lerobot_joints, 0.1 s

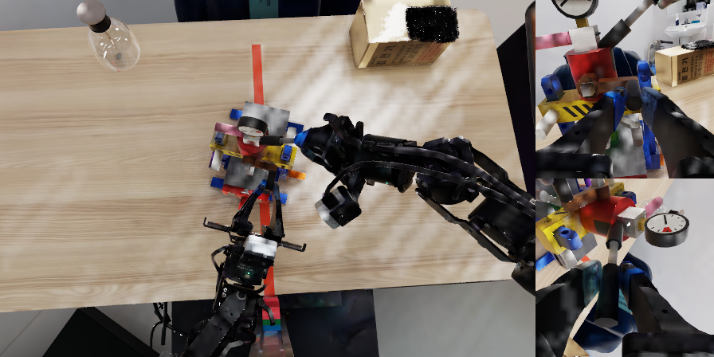R joints 45 59 -61 104 -37 25 23, 317 -60 237, 39 73 -56, 30 48 83, 14. L joints 11 -5 37 71 1 25 -42, 274 -13 164, 93 -32 19, -29 -94 -18, 12. Camera 154 1 750, 22 -2 -98, -5 -100 1
{"right_j1.pos": 44.5, "right_j2.pos": 59.1, "right_j3.pos": -61.3, "right_j4.pos": 103.5, "right_j5.pos": -37.2, "right_j6.pos": 24.6, "right_j7.pos": 22.8, "right_grip.pos": 14, "left_j1.pos": 10.9, "left_j2.pos": -4.9, "left_j3.pos": 37.5, "left_j4.pos": 70.5, "left_j5.pos": 1.4, "left_j6.pos": 25.3, "left_j7.pos": -41.6, "left_grip.pos": 13}

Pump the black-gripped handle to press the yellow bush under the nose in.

{"right_j1.pos": 44.5, "right_j2.pos": 59.1, "right_j3.pos": -61.4, "right_j4.pos": 103.5, "right_j5.pos": -37.4, "right_j6.pos": 24.5, "right_j7.pos": 22.9, "right_grip.pos": 0, "left_j1.pos": 11.5, "left_j2.pos": -5.2, "left_j3.pos": 37.4, "left_j4.pos": 71.1, "left_j5.pos": 1.4, "left_j6.pos": 25.7, "left_j7.pos": -40.6, "left_grip.pos": 0}
